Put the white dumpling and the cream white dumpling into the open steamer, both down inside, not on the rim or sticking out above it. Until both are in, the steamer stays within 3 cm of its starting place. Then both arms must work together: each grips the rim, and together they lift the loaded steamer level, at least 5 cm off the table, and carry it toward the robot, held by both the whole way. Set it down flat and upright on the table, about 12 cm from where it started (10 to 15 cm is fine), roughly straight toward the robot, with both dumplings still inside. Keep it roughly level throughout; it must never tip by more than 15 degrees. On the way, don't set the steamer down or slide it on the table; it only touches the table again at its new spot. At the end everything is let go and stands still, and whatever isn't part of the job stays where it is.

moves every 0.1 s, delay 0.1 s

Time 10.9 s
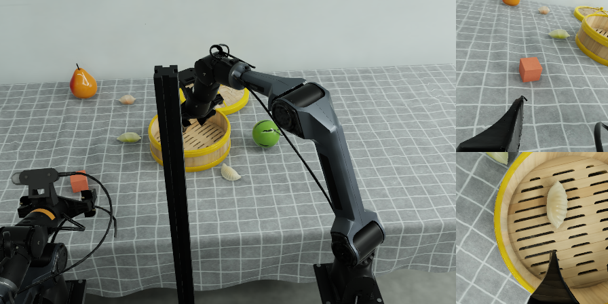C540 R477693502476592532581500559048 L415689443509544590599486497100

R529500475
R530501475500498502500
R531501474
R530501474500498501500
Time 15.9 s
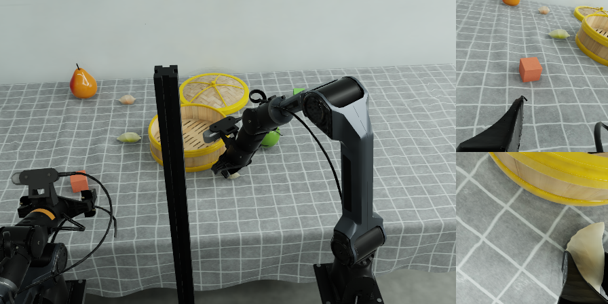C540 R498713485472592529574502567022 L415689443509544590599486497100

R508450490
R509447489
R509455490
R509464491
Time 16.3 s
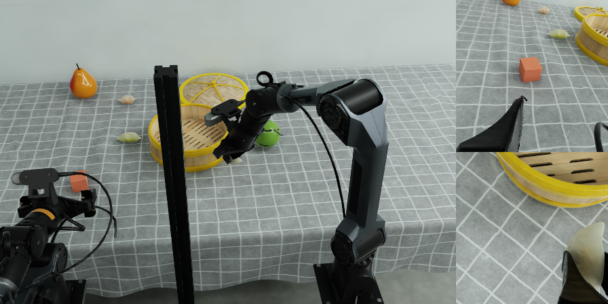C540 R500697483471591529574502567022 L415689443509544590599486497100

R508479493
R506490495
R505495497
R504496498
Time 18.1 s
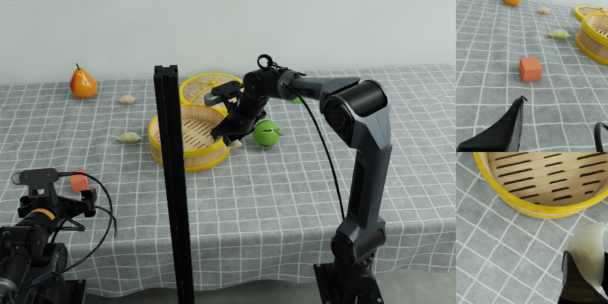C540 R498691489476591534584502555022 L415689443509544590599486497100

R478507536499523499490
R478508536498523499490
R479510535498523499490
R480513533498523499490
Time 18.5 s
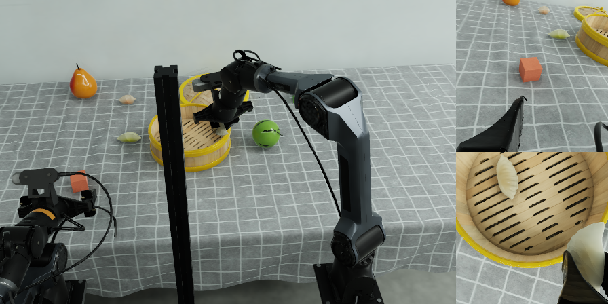C540 R490691503486591539595501531022 L415689443509544590599486497100

R481520531499523499490
R482526529499523499490
R485535523499521499490
R488542518498520498490
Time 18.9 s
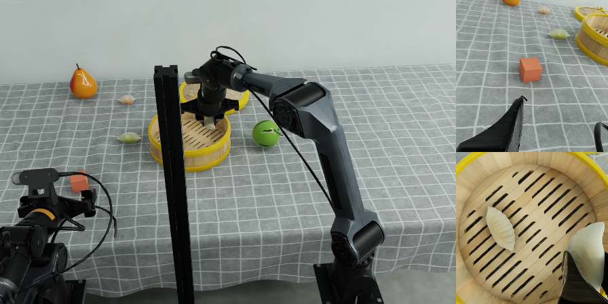C540 R484697514497591541600501505022 L415689443509544590599486497100

R491539512498515498490
R494533506499510498490 L501494501498500500500
R496527502499505499490 L502488502496501500500
R497519500 L505476508492501499491
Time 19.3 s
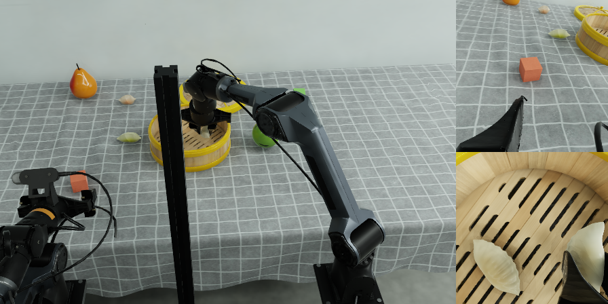C540 R483708517505592540599499490022 L415688443509545589599486497100

R496513500 L507467514489502498491
R496510500 L506469514490502498500
R496509499501499500524 L508472519490502499492
R496509499500499499524 L510475523488501499492
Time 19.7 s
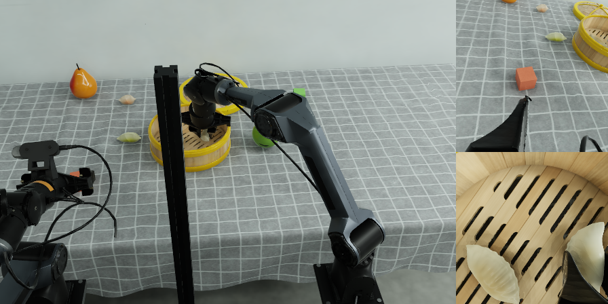C540 R482709518505592540599500488027 L416678447511554583599485497088

R497510499500499499519 L510475527487501499500
R497508498 L510477532487500500493
R497507498 L511482535488500501493
R497506498 L512485535488500501500
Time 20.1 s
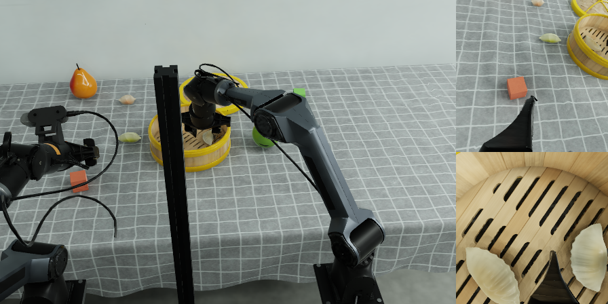C540 R482710518505591540599500488045 L420670458513565575599484498078

R497502498 L513490537489500502493
R497497498 L514494538489500502493
R498494498500498500500 L514497538489499502500
R498483498501498500500 L515502538490499502494
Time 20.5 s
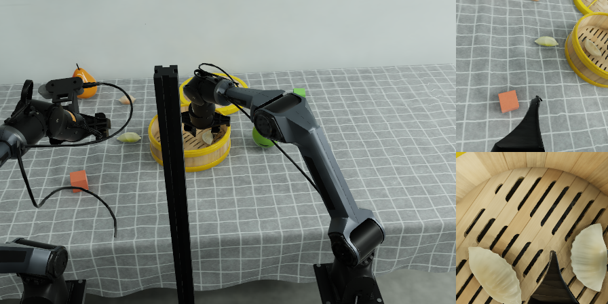C540 R482709518505591540599500488045 L425667471511574566599485500071

R498473498502497501500 L516506538490499503494
R498464498502497502500 L517507536491499503500
R501459497502496502500 L517510536491499503494
R505458495501496502500 L517513535492499503494
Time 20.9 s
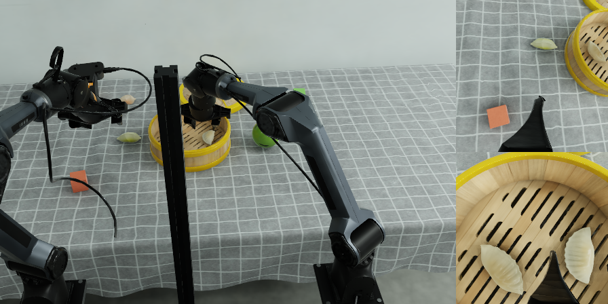C540 R482700518503590543600501491045 L431670484509581557599488502063

R508460494500495501500 L517516534492499503500
R520472492498493500500 L518519532492499503494
R531484490496491499500 L518521531492499504495
R538493489495491498500 L518522530493499504500
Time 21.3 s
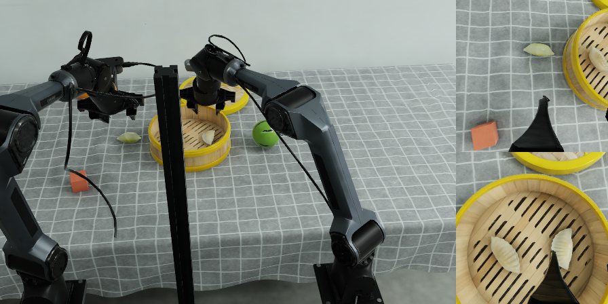C540 R487688516500590543600501497045 L437676495506586550600491503055

R530506492496492498500 L518524528493499504495
R519513494497493499500 L517524525494498504495
R511516495498494500500 L515522521494498503500
R507515496499495501500 L511518516495499503500
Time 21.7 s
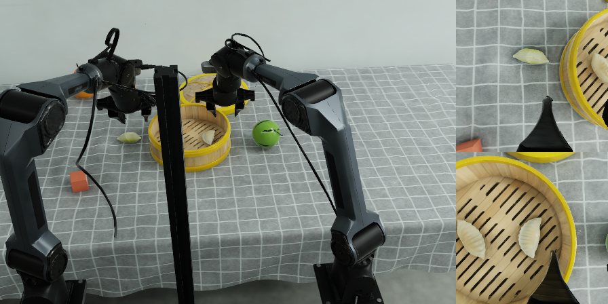C540 R497691514500592539600498504045 L443685504502590544600496505050

R503508498499496502500 L509515512496499503500
R500503499500498502500 L507512509497499502500
R498500499 L506510507
R498500499 L505508506498499502500
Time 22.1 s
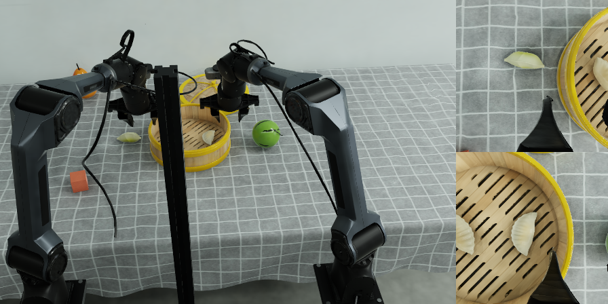C540 R498693514499592538600499506045 L446689508500591541600497505050

R498500499 L504507505
R498500499 L504506504
R498500499 L503506504
L503506504499500502500
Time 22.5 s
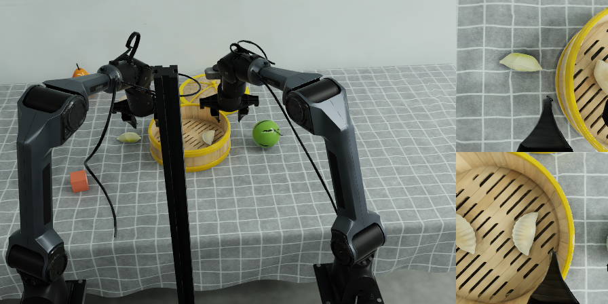C540 R498693513498592538600500506045 L447692509499592539600499506050

L503504504
L502501502
hold
hold
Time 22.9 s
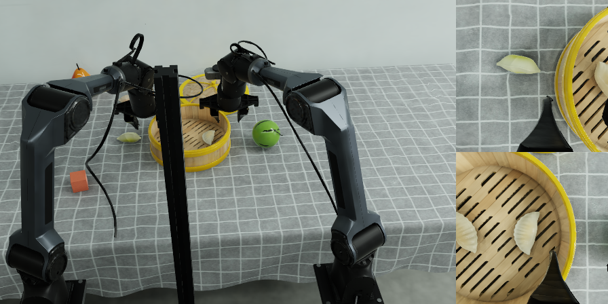C540 R498693513497592538600500506045 L448693510499592539600499505050

hold
R500505504 L500504504
R500511507 L501509509
R500520511 L501517513
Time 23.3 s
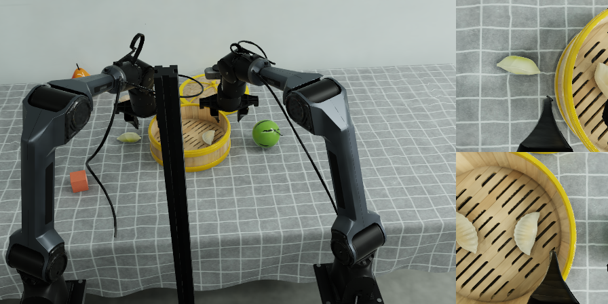C540 R498693514497592539600501507045 L448694511498592539600500506050

R500527512 L500520514
R500529511 L500519514
R501527508 L499516513
R501523506 L499512512
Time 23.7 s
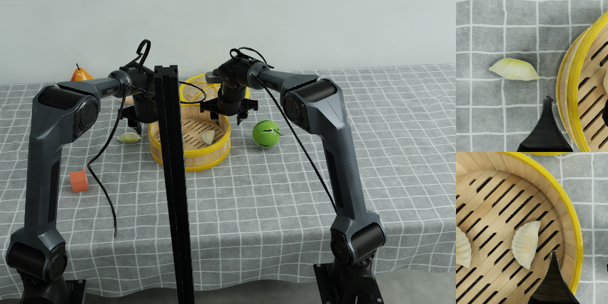C540 R498700517496592539600501506045 L449702514497593537600501505050

R501520505 L499509510
R501517504 L499507508
R501516504 L499506508
R502514503 L499504507
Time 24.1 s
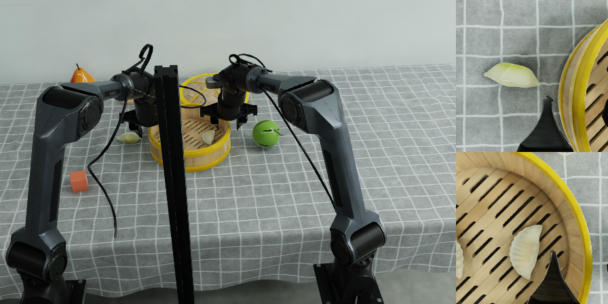C540 R497704518496592539600502507045 L449705515497593537600501505050

R502514503 L499505506
R502514503 L499506506
R502514503 L499505506
R502512502499500498460 L498503505501499499460
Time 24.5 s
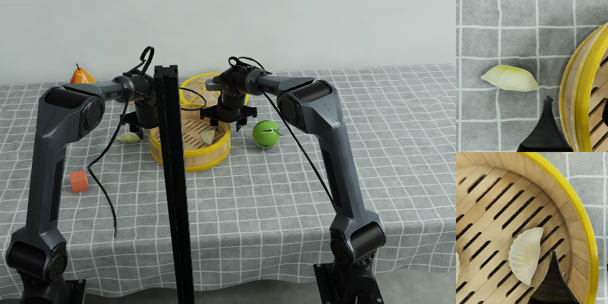C540 R497706519496592539600502507045 L449707516497593538600501505050

R503509502499500498460 L498501504501499499460
R503508501499500498470 L498500504501499499465
R502507501499500498490 L499499504501500499484
R500507500499499498493 L501499503501502500493
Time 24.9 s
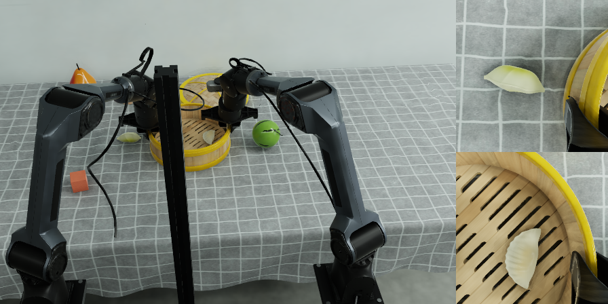C540 R498706519496592539600502506008 L447707517497593537600500510008

R500507500499499498493 L502499502501504501493
R500506500500499498493 L502499502501504501493
R500506500 L502499502501504501493
R500506500 L501499501501503501493
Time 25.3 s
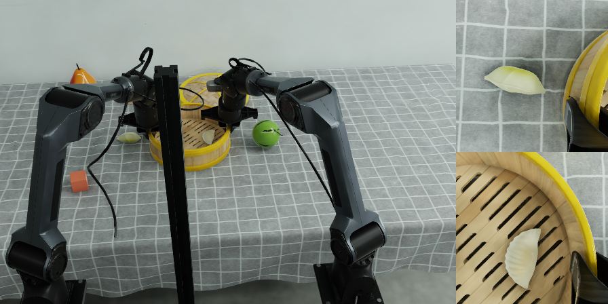C540 R498706519497592539600502505008 L447707517497593538600499509008

R501506500 L502499501501503501493
R501506501 L502499501
R501506501
R501506500
R501505500
R501505500
R501505500
R501506501
R501505501
R501499500 L501496500
R501493500 L501493500
R501483500 L501483500
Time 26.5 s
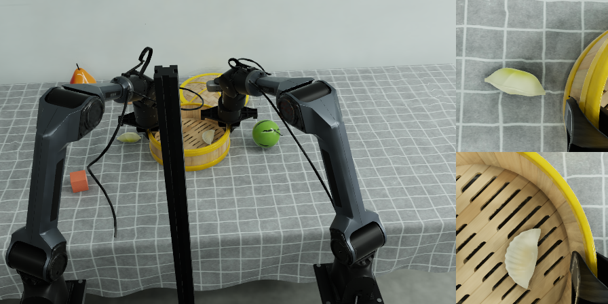C540 R498706519497592538600501505008 L447707518497592538600500508008

R500473501 L501473500
R500459501 L501458498
R499447501502496500493 L500448496
R499447489502496501493 L501449483
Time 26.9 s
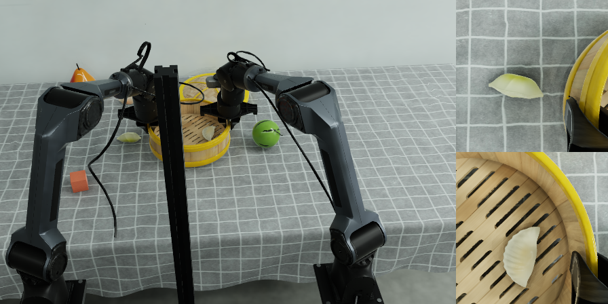C540 R498700519500593536600499503008 L447700518497592539600501506008

R501451477503496501493 L503454471
R502466466503496501493 L505469459
R502478460503496500493 L506482453499498498493
R501486470503496500493 L505490463499498498493
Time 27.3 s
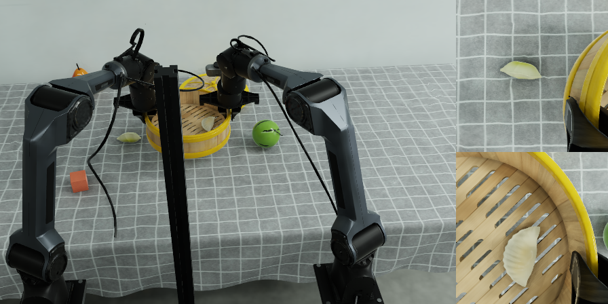C540 R499690508499594535600500503008 L448690508496593538600502505008

R501488473504496501493 L504491465500498498493
R501487470505495501493 L504491462501497498493
R500487476505495501493 L504491467501497498493
R500494477506495501493 L504498468501497498493
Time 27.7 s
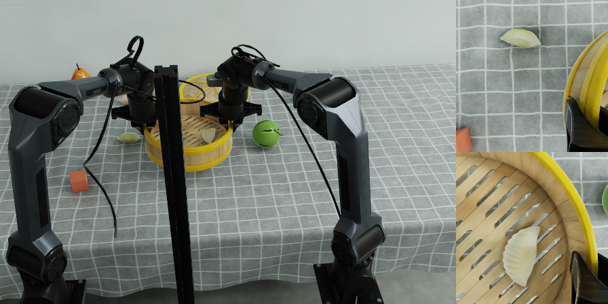C540 R500690496500594533600499503008 L449690496496593537600502505008

R500501475506495501493 L504505467502497498493
R500513482505495501493 L503517474501497498493
R499518493505495501493 L502523484501497498493
R498514502506496501493 L501518493501497498493
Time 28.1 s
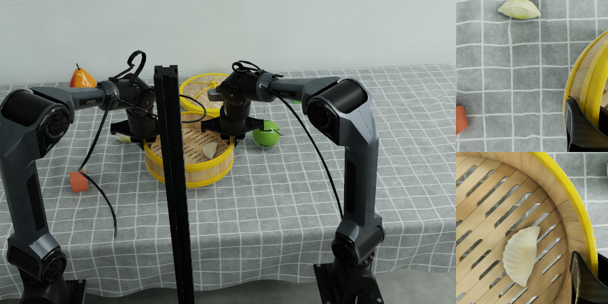C540 R500696487500594534600500502008 L449696488496593537600502505008

R499511506506496501493 L501516498502497498493
R498510508505495500493 L500515500501497498493
R498510509505495500493 L500515500501496498493
R498508509505495500493 L500512499501496498493
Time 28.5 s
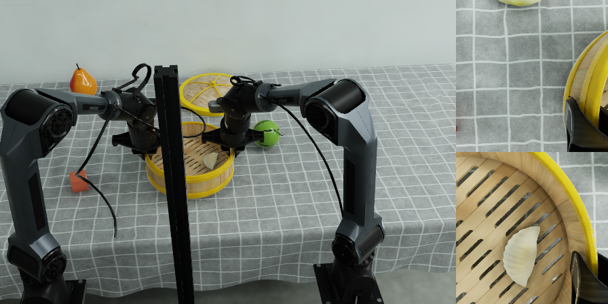C540 R500702487500594535600499502008 L450702487497592538600501504008

R498506509505495501493 L499509499501497498493
R498503508504495501493 L499506499500497498493
R499502508504495500493 L500505500500497499493
R499502509504495500493 L499505500500497499493
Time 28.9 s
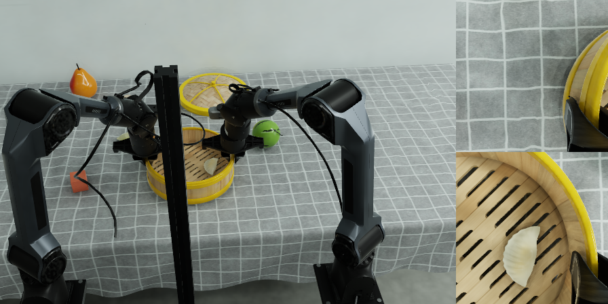C540 R500706487500594535600500502008 L450705487497592538600501504008

R498502509505495500493 L499506500500496499493
R498502509504495500493 L499506500500496499493
R499500509504495500493 L499504499500496499493
R498500508504495500493 L499504498500496499493
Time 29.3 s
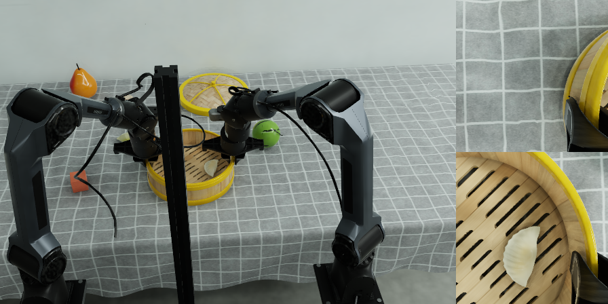C540 R500707487500593535600500502008 L450706488498592539600501504008

R498500508504495500493 L499503498500496499493
R498500508504495500493 L499503499500496499493
R498500507504495500493 L499503499500496499493
R498500507503495500493 L499503498500496499493
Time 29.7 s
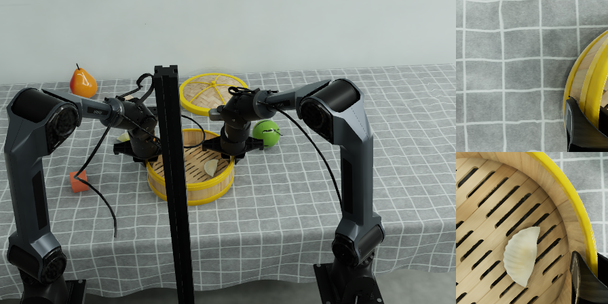C540 R500707487500593536600500502008 L450707488497592539600501505008

R499500507503495500493 L499502499500497499493
R499500507503495500493 L500502499
R499500507503495500493
R499500507503495500493
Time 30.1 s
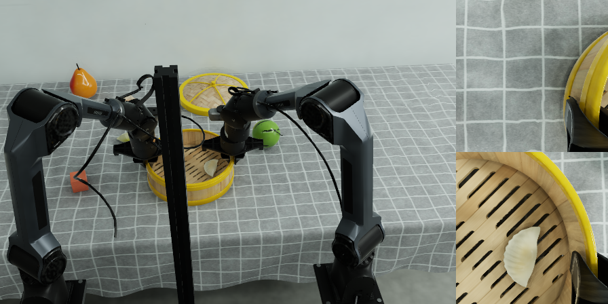C540 R500706487499593536600500502008 L449707487497592539600501506008

R499500507503495500533 L500501499499499499533
R499501507503495500533 L500501500499499499534
R500500505502497500523 L498500500499497499524
R502499501 L492501499498492499505
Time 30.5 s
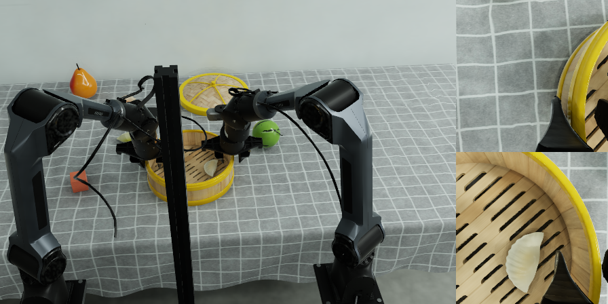C540 R499707489497592539600500508039 L452707488500591541600501499040

R503500499 L492501498498492499500
R502499499 L493501498498493500500
R501499498 L494501499498495500500
R502494497 L496494498
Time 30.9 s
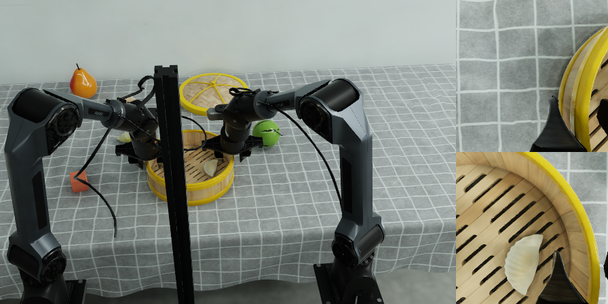C540 R500707490497592539600500508039 L450707487498592539600501505040

R502487495 L499487497
R503471491 L499471493
R503456488 L498456490
R507446486 L493447486
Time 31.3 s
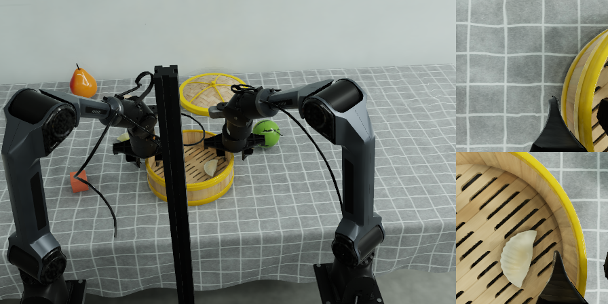C540 R502701488499592538600499506039 L449701486497592538600500508040

R512444483 L488445483
R513454485 L487455484
R512463487 L489464487
R507477492 L493479492
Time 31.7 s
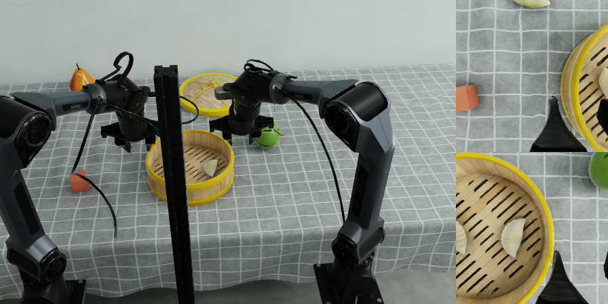C540 R506687483499592539600499507039 L445686480497592538600500508040

R503487495 L496488496
R500492498 L499493499
R498493499 L500495500
R498493499 L500494500
